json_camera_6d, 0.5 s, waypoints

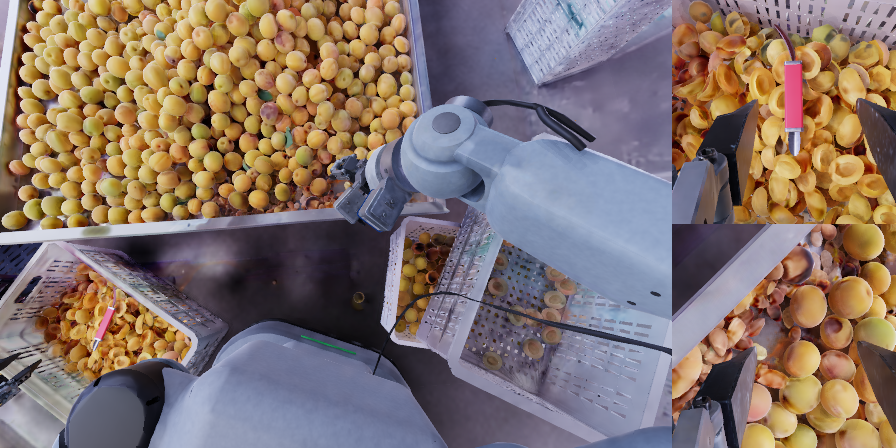R 13 -74 621, -36 0 93, -76 -57 -30, 54. L -686 301 702, 16 -36 92, 96 28 -6, 50. Camera 1146, 0 -18 -98
{"right": {"position": [0.013, -0.074, 0.621], "rotation": [-0.534, 0.819, -0.210, -0.764, -0.574, -0.296], "gripper": 0.054}, "left": {"position": [-0.686, 0.301, 0.702], "rotation": [0.234, -0.891, -0.389, 0.959, 0.277, -0.057], "gripper": 0.050}}

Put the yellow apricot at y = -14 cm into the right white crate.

{"right": {"position": [-0.090, -0.078, 0.668], "rotation": [-0.421, 0.887, -0.191, -0.811, -0.462, -0.360], "gripper": 0.055}, "left": {"position": [-0.686, 0.301, 0.702], "rotation": [0.234, -0.891, -0.389, 0.959, 0.277, -0.057], "gripper": 0.050}}
